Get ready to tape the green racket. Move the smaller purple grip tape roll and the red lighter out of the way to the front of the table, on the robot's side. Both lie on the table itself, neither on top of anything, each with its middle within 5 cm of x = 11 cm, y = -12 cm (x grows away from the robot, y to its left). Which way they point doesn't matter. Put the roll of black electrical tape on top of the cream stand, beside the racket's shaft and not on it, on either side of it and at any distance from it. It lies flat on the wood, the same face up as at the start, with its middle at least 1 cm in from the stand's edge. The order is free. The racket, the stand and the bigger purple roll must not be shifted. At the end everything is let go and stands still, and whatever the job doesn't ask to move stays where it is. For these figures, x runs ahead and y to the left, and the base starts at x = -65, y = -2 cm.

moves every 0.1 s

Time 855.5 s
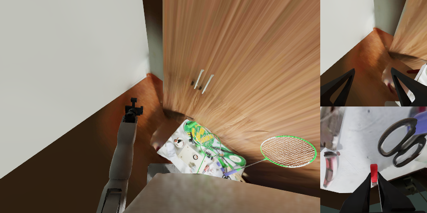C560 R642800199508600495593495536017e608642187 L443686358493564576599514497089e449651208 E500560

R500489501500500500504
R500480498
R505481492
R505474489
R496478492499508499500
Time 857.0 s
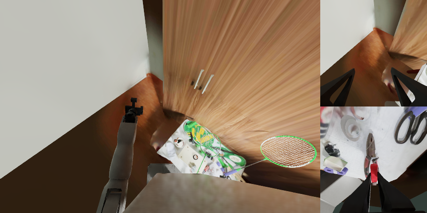C560 R615787202500600494595498468017e603634161 L443686358493564576599514497089e449651208 E500560

R464501495499520502500
R466500498500520501500
R467500498500518502500
R475500496499512502500
R481502496499510501500
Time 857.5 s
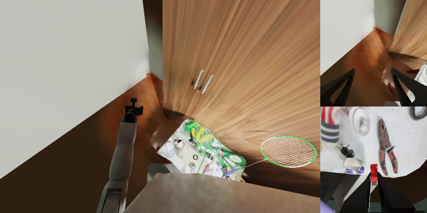C560 R602787202496600495582500443017e590637157 L443686358493564576599514497089e449651208 E500560

R486503497500511501500
R490502499500509500500
R493505499500504500500
R495507499
R498509498
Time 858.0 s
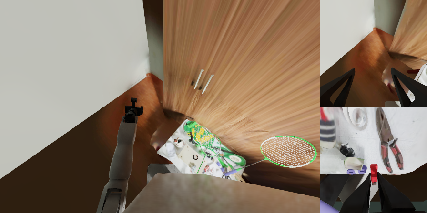C560 R599789201496600494576499435017e586638158 L443686358493564576599514497089e449651208 E500560

R499508502
R498508504
R498508503
R498505501
R498502500
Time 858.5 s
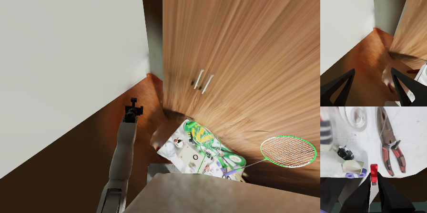C560 R599792202496600495576499435017e585640161 L443686358493564576599514497089e449651208 E500560

hold
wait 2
R499505501
R499510501
R499512502
R500511504
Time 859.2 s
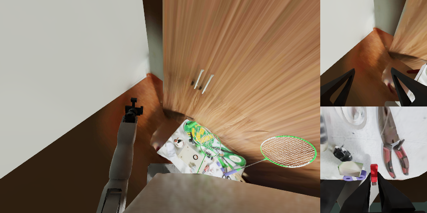C560 R598796202496600494576499435017e585641164 L443686358493564576599514497089e449651208 E500560

R500507504
R500506502
R500507501
R500506499
R500506501
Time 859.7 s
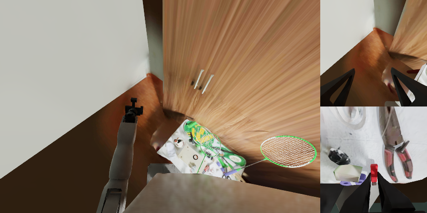C560 R599799202496600494576499435017e584643168 L443686358493564576599514497089e449651208 E500560

R500507501
R500506502
R500503502
hold
hold
hold
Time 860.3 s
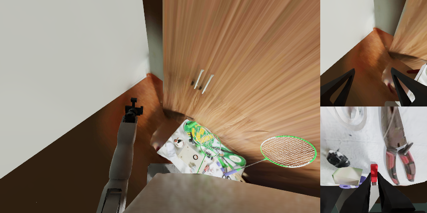C560 R599800202496600494576499435017e584644171 L443686358493564576599514497089e449651208 E500560

R500500501500500500514
R500500501500500500511
R500500501500500500508
hold
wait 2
R500494499
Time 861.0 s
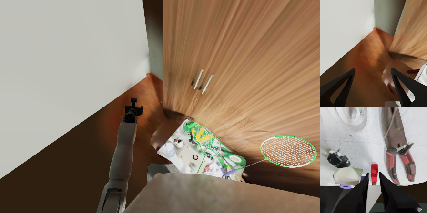C560 R598800203496600495576500435027e584644170 L443686358493564576599514497089e449651208 E500560

R500487499
R500481499
R502478492
R502477490500500499500
R502476490502500497500
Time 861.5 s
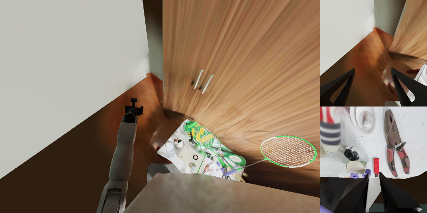C560 R597791204497600497577500436027e584639159 L443686358493564576599514497089e449651208 E500560

R500470490506501494500
R498465491510501491500
R495464487511501490500
R492465484510501491500
R493472485508501493500
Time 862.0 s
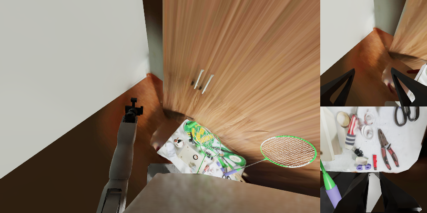C560 R596774203512598514575501434027e581628141 L443686358493564576599514497089e449651208 E500560

R497479488506500494500
R500489493503500497500
R501496499
hold
hold
